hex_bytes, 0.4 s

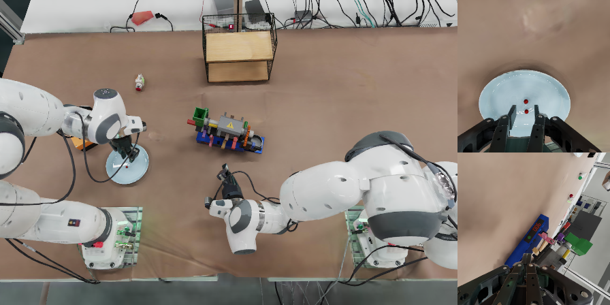R -32 969 278, -21 40 89, -52 -82 24, 0. L -450 1009 332, -14 94 -31, 91 0 -41, 32. Camera 1055, -2 94 33, 100 2 0

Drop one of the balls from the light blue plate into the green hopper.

800800800800800800FFF8008018898047F87FA9C0
